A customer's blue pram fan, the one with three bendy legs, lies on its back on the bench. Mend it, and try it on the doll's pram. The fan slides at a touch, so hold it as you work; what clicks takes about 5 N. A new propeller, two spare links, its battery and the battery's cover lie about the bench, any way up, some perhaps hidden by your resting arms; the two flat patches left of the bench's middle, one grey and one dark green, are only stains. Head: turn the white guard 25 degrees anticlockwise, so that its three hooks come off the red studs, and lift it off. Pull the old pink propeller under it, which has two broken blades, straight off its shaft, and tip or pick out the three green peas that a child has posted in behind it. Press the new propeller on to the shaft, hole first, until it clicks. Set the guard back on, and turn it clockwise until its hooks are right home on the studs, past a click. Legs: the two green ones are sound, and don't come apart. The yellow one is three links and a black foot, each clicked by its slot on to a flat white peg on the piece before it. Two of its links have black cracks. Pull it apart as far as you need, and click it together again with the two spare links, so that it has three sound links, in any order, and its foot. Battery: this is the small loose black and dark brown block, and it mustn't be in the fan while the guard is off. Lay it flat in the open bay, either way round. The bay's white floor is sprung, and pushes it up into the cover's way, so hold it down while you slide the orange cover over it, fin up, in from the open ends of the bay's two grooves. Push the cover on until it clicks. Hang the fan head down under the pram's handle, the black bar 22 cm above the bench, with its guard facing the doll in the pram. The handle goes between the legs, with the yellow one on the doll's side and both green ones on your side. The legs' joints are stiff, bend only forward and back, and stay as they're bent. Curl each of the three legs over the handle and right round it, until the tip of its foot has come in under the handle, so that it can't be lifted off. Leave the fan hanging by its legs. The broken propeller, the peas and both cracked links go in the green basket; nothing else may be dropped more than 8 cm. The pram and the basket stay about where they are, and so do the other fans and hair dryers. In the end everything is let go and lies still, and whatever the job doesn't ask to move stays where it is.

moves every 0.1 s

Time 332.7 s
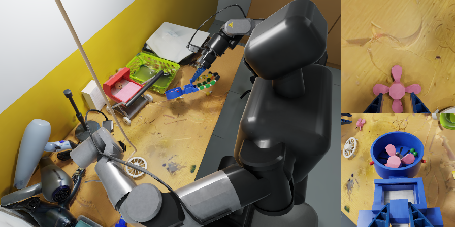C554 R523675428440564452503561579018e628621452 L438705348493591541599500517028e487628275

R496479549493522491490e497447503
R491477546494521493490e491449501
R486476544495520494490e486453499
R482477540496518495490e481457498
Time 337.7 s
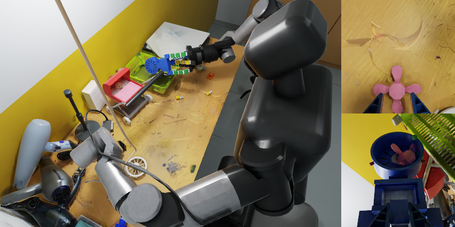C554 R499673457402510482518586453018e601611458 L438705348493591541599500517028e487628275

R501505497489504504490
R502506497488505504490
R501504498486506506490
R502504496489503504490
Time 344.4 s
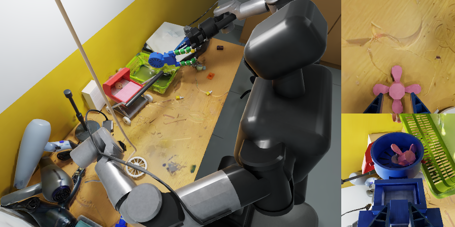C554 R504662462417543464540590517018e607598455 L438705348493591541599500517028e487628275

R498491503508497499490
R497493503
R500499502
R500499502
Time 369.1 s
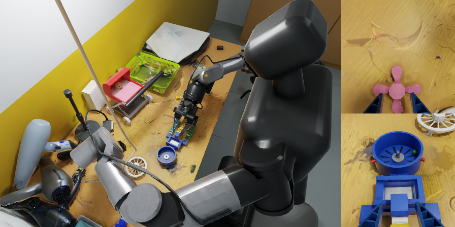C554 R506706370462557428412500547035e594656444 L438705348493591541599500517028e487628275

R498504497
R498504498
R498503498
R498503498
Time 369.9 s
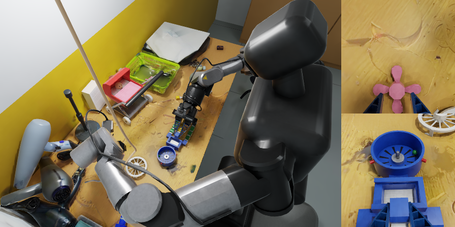C554 R506708368461557428412499547018e593657443 L438705348493591541599500517028e487628275

R500501501499501500483
R500501501500500499483
R500501500500500499483
hold
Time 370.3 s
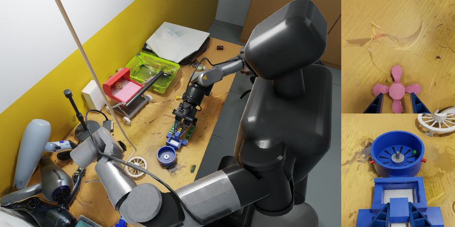C554 R505708368462557427412500547018e593657443 L438705348493591541599500517028e487628275

hold
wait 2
R507481512
R513461524
R512448529
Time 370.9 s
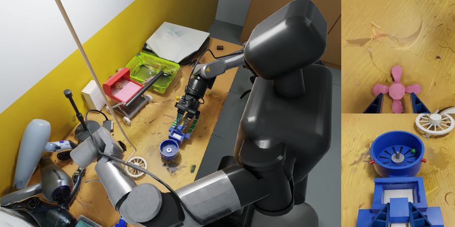C554 R509698374462557427412502547018e597651448 L438705348493591541599500517028e487628275

R513448528
R514449528
R514449528
R508470517
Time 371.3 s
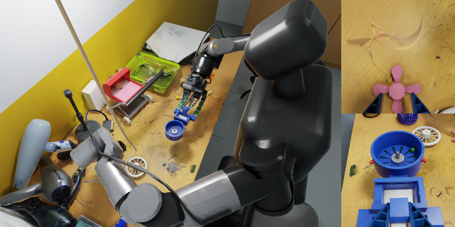C554 R514679386462557427412502548018e604639454 L438705348493591541599500517028e487628275

R501490505
R502498498
R501497498
R501497498
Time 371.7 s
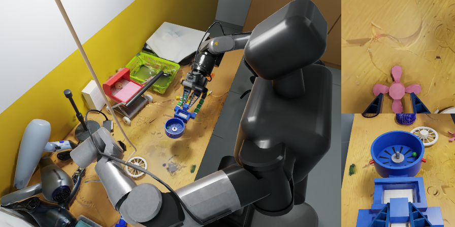C554 R514679387461557428412501548018e605637454 L438705348493591541599500517028e487628275

R501497498
R501497498
R500498498
hold
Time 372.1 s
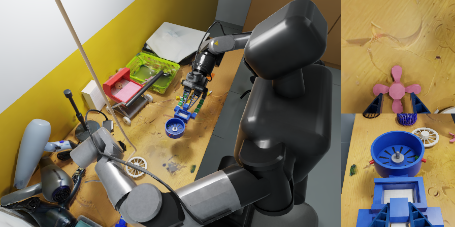C554 R515678386462557427412501547018e605637454 L438705348493591541599500517028e487628275

hold
R500499502500502500490e503498500
R501499511497506497490e509495501
R503500524494511492490e516491502
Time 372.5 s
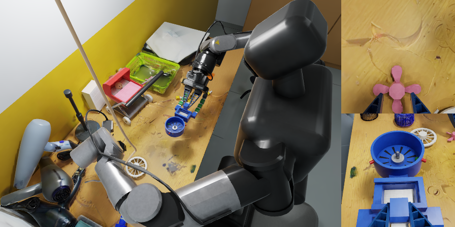C554 R515677388460556428415505552018e608635455 L438705348493591541599500517028e487628275

R503501538492518488490e522485502
R504499549490523485490e528479502
R507498558489527484490e530474500
R507496565488530483490e530467499
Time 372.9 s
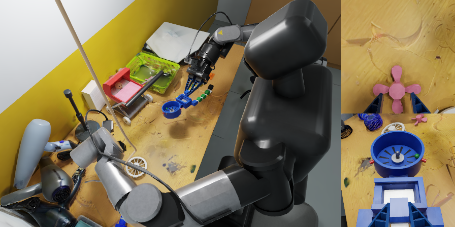C554 R517675408448554434440532574018e618626455 L438705348493591541599500517028e487628275

R508494568487531482490e525461498
R507490571488533483490e520456496
R505486570489533484490e513453495
R502484565489531485490e503452495
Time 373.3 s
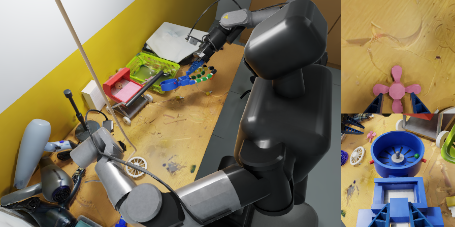C554 R519669435434557451489557581018e625608454 L438705348493591541599500517028e487628275

R497483558489529487490e493454495
R491483550490527489490e485457495
R485486542491524490490e479465495
R478487532491521492490e472470496
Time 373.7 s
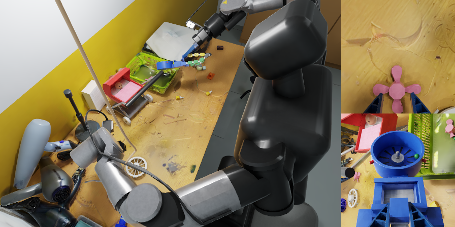C554 R513661453427560468527569567018e618592451 L438705348493591541599500517028e487628275

R476495522490518492490e467476497
R475499514490515493490e468483497
R475501509491513494490e470488498
R479503505493510496490e475493498
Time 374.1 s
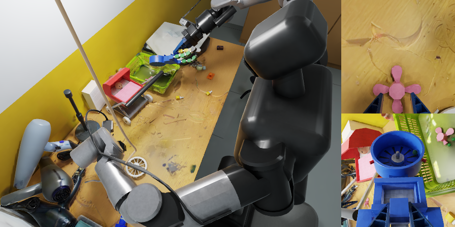C554 R502659457426562474546574548018e606585450 L438705348493591541599500517028e487628275

R484503503495507497490e481496499
R490502502497504498490e488499499
R495500502e495500500
R499500503
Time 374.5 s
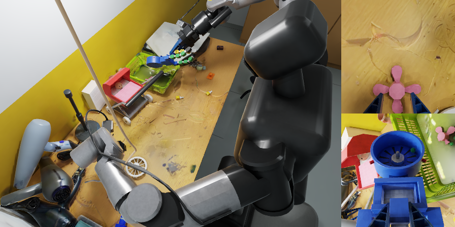C554 R499661457427563475550575543018e602584450 L438705348493591541599500517028e487628275

R499499504
R499499503
R499498503
R499498503
R499498503
R499498503
R499498503
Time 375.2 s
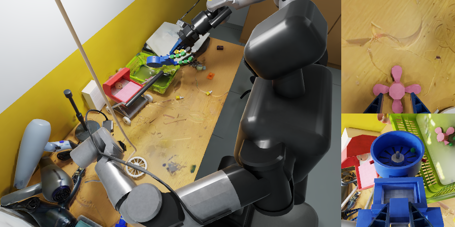C554 R499661457426563475550575543018e602584450 L438705348493591541599500517028e487628275

R499498502
hold
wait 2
R500504501493503503490
R500510501486507505490
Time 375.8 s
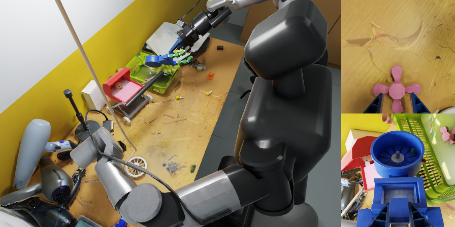C554 R498661457424559474548579536018e602586451 L438705348493591541599500517028e487628275

R503511503491505503490
R502510502491504502490
R499508501488506504490
R503511502490506503490
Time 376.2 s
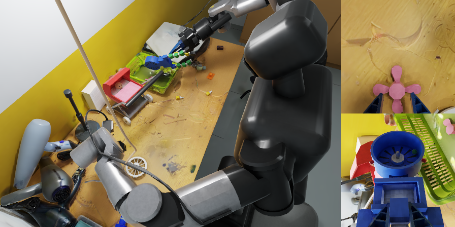C554 R498664458419551471546586520018e603592454 L438705348493591541599500517028e487628275

R504510502490505503490
R502508499489504503490
R502510502490505502490
R501507501494503502490
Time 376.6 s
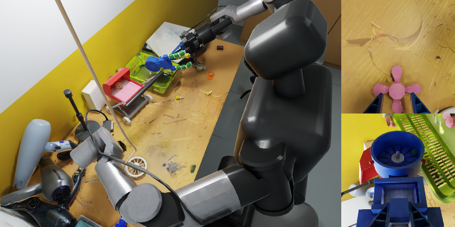C554 R498667458415543470543590505018e603596455 L438705348493591541599500517028e487628275

R501506500494503502490
R501505500491504503490
R502507500491504503490
R502507500493503502490
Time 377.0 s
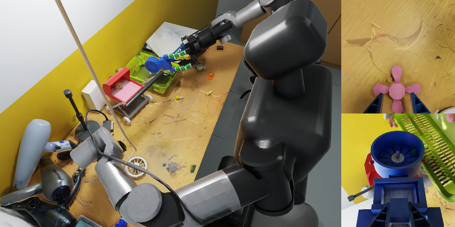C554 R499669458411536471539592492018e603599456 L438705348493591541599500517028e487628275

R501505499493503502490
R501504500491504503490
R502505499490504503490
R502506500493503502490
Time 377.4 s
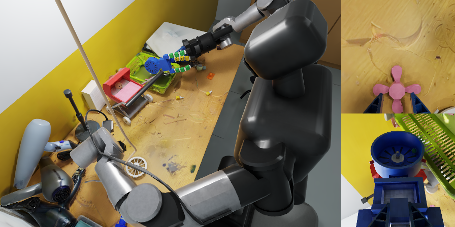C554 R499670458408529472535591479018e602602457 L438705348493591541599500517028e487628275

R501505500492504503490
R501504500490505504490
R503506498489505503490
R502505498489505503490
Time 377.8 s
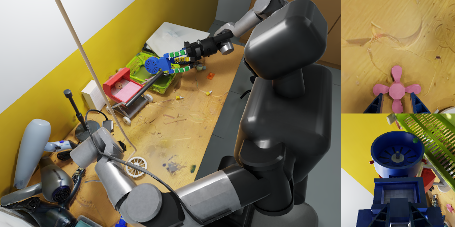C554 R499671458405520476528589464018e601606457 L438705348493591541599500517028e487628275

R502505497488504504490
R502505495489504504490
R502505499494503501490
R502502498
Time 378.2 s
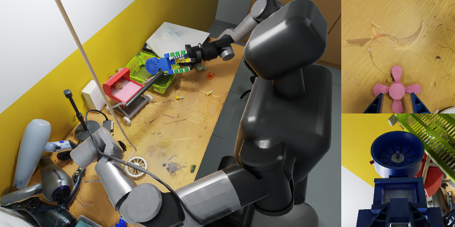C554 R499673458403514479523585452018e599609457 L438705348493591541599500517028e487628275

R500499497
R500499497
R500499497
R500499497
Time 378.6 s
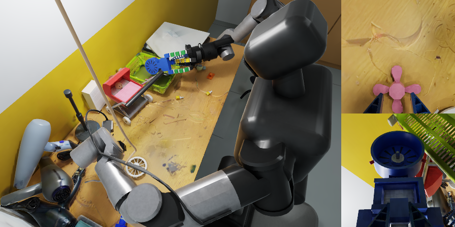C554 R499673458403514478523585452018e599609457 L438705348493591541599500517028e487628275

R500499497
R500499498
hold
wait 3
R501499500501499500490e500500500
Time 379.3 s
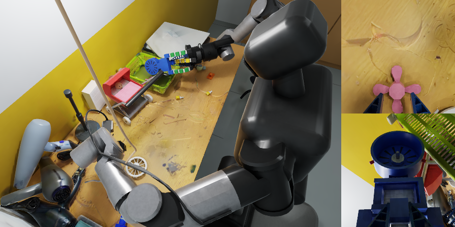C554 R499673457404514478523585452018e600609457 L438705348493591541599500517028e487628275

R502497499502498500490e501498500
R504495500504498500490e503495500
R506492499506497500490e505492499
R508491497508495500490e507489499
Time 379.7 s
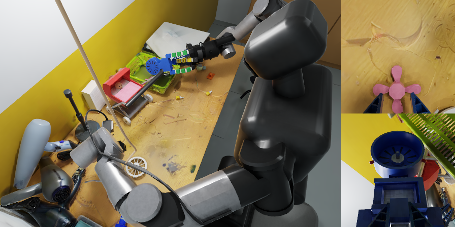C554 R501670456405515474525588459018e601607457 L438705348493591541599500517028e487628275

R509489497510494500490e508488498
R512488497511493500490e511486498
R514487497512492500490e513485497
R517489497513493499490e516486496
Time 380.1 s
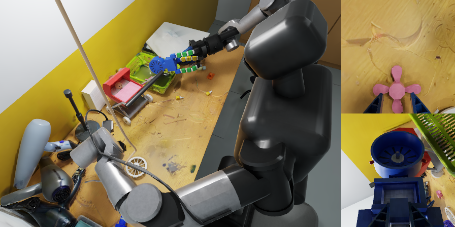C554 R507666453409521466530593478018e606601456 L438705348493591541599500517028e487628275

R519490496513493500490e519486496
R520490496514492501490e521489495
R522493495514491501490e522492495
R523496494514492501490e524495495
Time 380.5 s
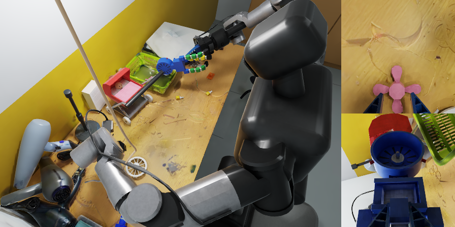C554 R517664450414529459531595503018e615597454 L438705348493591541599500517028e487628275

R522499493513492501490e525499495
R520501490513491502490e525505495
R519506488513491503490e523509496
R517510484512490504490e520513496
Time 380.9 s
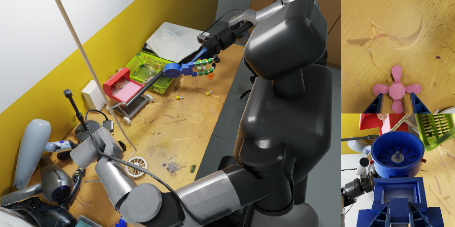C554 R526667445420536453526593526018e624600452 L438705348493591541599500517028e487628275

R514515481512489504490e518518498
R507514476512488505490e517525499
R499511472511487508490e511528500
R497515468511485508490e505529501
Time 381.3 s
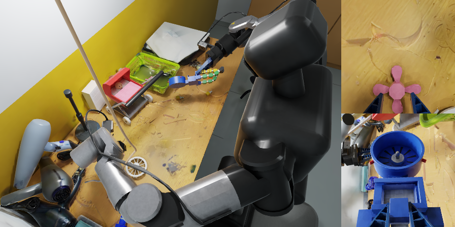C554 R530675434427540445513587547018e630609452 L438705348493591541599500517028e487628275

R492516465512484508490e499531502
R487514461512483510490e494531503
R483512458511483511490e488531504
R481511456512482512490e482530504
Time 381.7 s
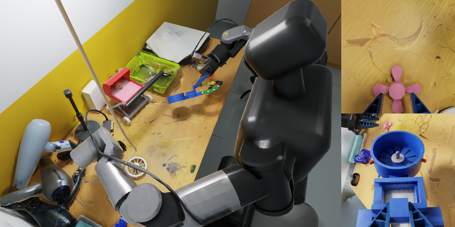C554 R526683418437543435487576563018e627622453 L438705348493591541599500517028e487628275

R479508455513481513490e478528504
R478506455513481513490e473525504
R477503455513481514490e470521504
R478501455513481515490e467517503
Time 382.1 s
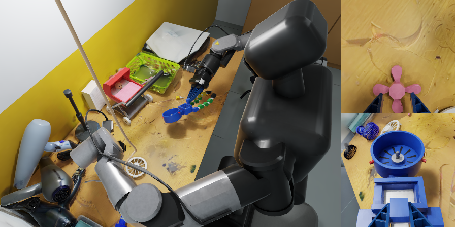C554 R518686400449547428455557569018e616631454 L438705348493591541599500517028e487628275

R479499456513481515490e466514502
R481497458513482515490e466511501
R482495460512484515490e466507500
R484495463512485514490e467504499
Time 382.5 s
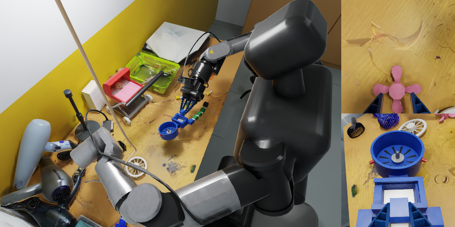C554 R511687383457552426428530563018e602636455 L438705348493591541599500517028e487628275

R487495467511485513490e469501498
R488494470509487512490e472499498
R490495474509489511490e476498497
R493495478507490510490e480498497
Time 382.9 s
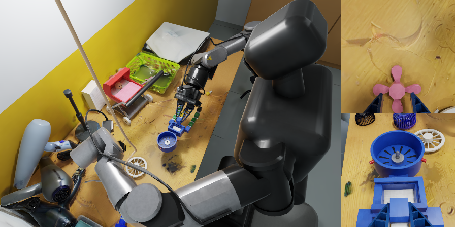C554 R507685372462556426414508551018e592636454 L438704348493591541599500517028e487628275

R494495483505492508490e484498498
R495497488504495505490e488498498
R497498492502497503490e493499499
R499499496e498500500
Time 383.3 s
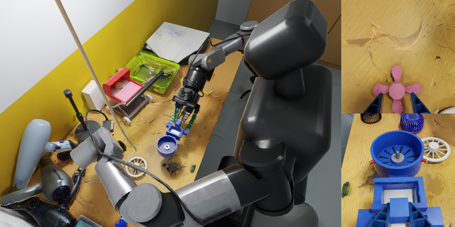C554 R506684368464557427411500545018e587635453 L438704348493591541599500517028e487628275

hold
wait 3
R498511500e500507498
R497539500e501523492
R499564502e503534487
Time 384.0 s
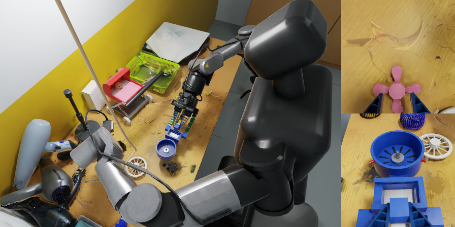C554 R505694368463557426410498543018e587640451 L438704348493591541599500517028e487628275

R504558501499502497490e504529488
R503529501499502498490e503514494
R500507502
R499501502
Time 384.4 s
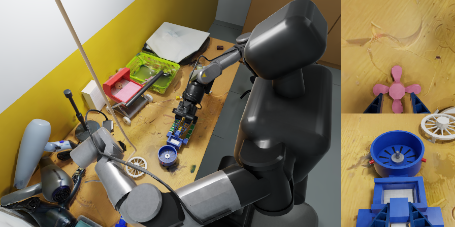C554 R506704367463557426410500544018e588646449 L438704348493591541599500517028e487628275

R499502502
R499502502
R499502503
R499502502
R499502502
R499502502
R499502502
R499502503
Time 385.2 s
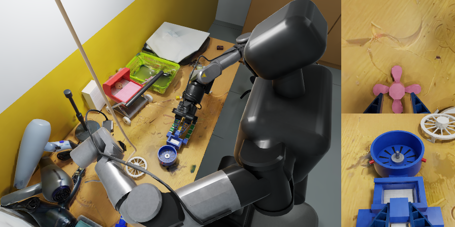C554 R506705368463557426410500544018e588646449 L438704348493591541599500517028e487628275

R500501502
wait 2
R500502501
R500504501
R500505501
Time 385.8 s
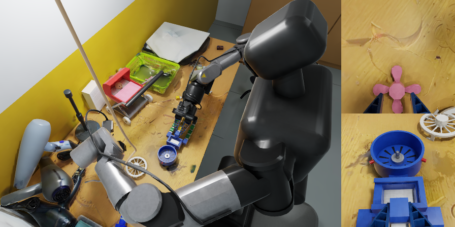C554 R506705368463557426411500545018e588647449 L438704348493591541599500517028e487628275

R500506500
R500506500
R500505501
R500505501
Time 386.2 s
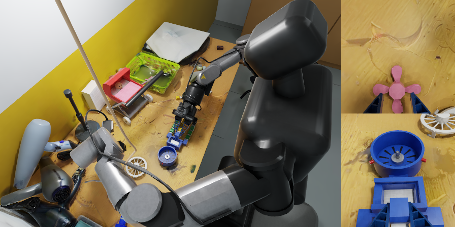C554 R506707368463557426411500545018e588648448 L438704348493591541599500517028e487628275

R500503500
hold
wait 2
L500504500500500500508
L500507500500500500508
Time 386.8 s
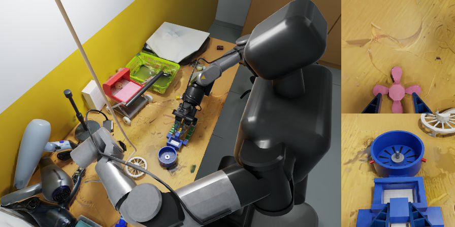C554 R506708368463557426411500545018e588648448 L438705348493591541599500517033e487629275

L500509499500500500505
L500509499
L500508499
L500507499
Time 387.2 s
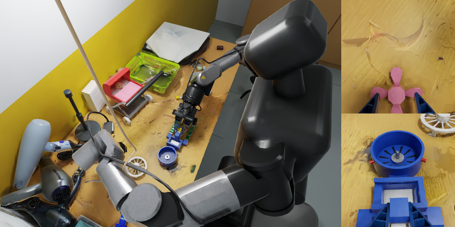C554 R506708368463557426411500545018e588648448 L438708348493591541599500517035e487630275

L500506499
L500506499
L500506499
L500506499
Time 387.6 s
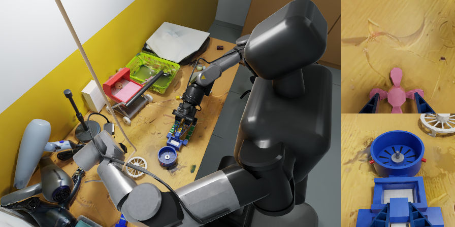C554 R506708368463557426411500545018e588648448 L438710348493591541599500517035e487631276

L500505499
L500505499
L500505500
L500506499
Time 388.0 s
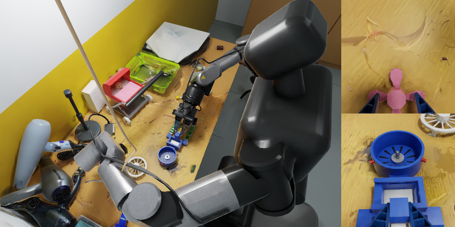C554 R506708368463557426411500545018e588648448 L438711348493591541599500517035e487632276

L500506499
L500506499
L500505499
L500505499
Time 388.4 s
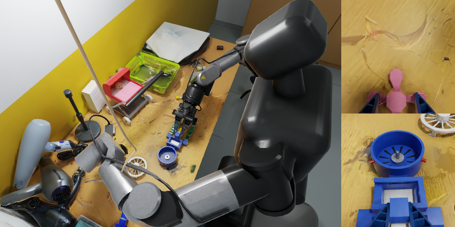C554 R506708368463557426411500545018e588648448 L438713348493591541599500517035e487633277

L500503499500500500464
L500502499500500500464
L499501499500500500479
L500501499500500500481
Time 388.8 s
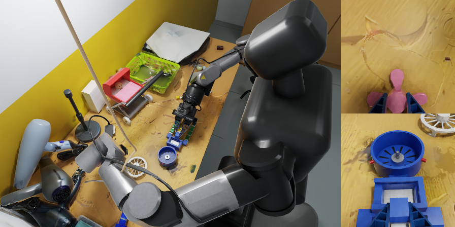C554 R506708368463557426411500545018e588648448 L438713348493591542599500517019e487633277

L500501499499500500481
L500501499499500500481
hold
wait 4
L500486499
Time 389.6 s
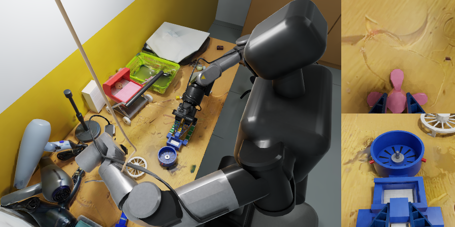C554 R506708368463557426411500545018e588648448 L438713348493591541599500517019e487632277

L500471499
L498476502
L499490504
L501498502
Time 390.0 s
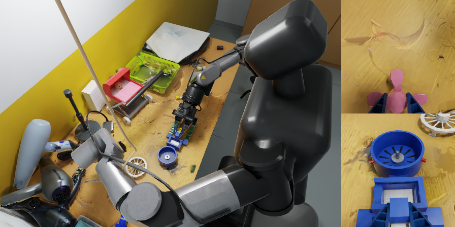C554 R506708368463557426411500545018e588648448 L438707348493591540599500517019e487629275

L501498502
L500498502
L500498501
L500498501
L500498502
L500498502
L500498501
L500498501
L500498502
L500498502
L500498501
L500498501
L500498502
L500498502
L500498501
L500498501
L500498502
L500498502
L500498501
L500498501
L500498502
L500498502
L503497502501502501490e500499498
L510496505501505502490e501496495
L520495508500510502490e501493493
L531493509500514502490e501491491
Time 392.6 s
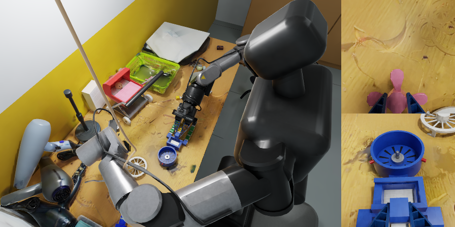C554 R506708368463557426411500545018e588648448 L444705350495591541600502507019e487627273

L541492510500517503490e502488487
L551494506500519502490e503486485
L559496503500520501490e504485484
L563497498500520500490e505485484
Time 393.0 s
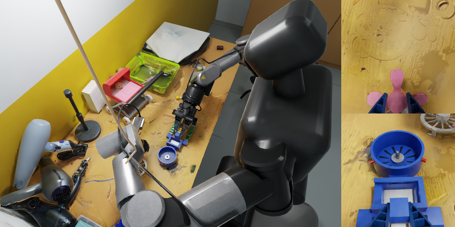C554 R506708368463557426411500545018e588648448 L466704351505591541598504479019e488622267

L565497494500519499490e505486485
L562497491500516498490e505487486
L554497490500514497490e505489489
L542497491500510497490e504492492
